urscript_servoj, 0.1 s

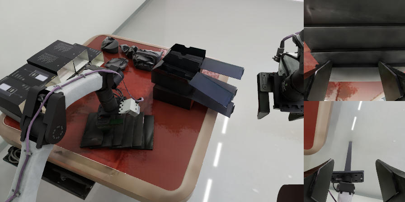R joints -11 85 111 -88 -4 -8, 273 -357 313, 47 -3 -88, -3 -100 1, 75. L joints -20 136 118 -68 9 67, 438 155 38, 0 -17 -99, -100 -4 0, 83. Camera -153 -63 772, 70 5 -71, 7 -100 0
servoj([-0.1873, 1.4897, 1.9384, -1.5324, -0.0620, -0.1473]) # right
rq_move(36) # right
servoj([-0.3479, 2.3775, 2.0582, -1.1892, 0.1551, 1.1768]) # left
rq_move(12) # left

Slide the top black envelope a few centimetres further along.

rq_move(35) # right
servoj([-0.3429, 2.3753, 2.0508, -1.1945, 0.1467, 1.1830]) # left
rq_move(16) # left
